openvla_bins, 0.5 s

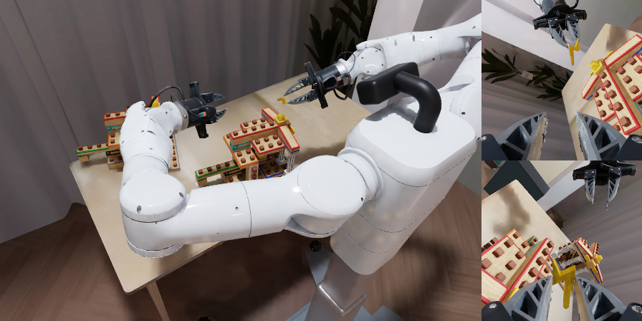R 141 -190 1096, -89 44 11, -46 -86 -25, 21. L -56 -159 999, 64 -29 71, 14 95 26, 30. Camera 957, 0 -70 -71

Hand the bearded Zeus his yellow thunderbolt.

91 118 102 124 96 139 0 141 115 133 139 138 114 90
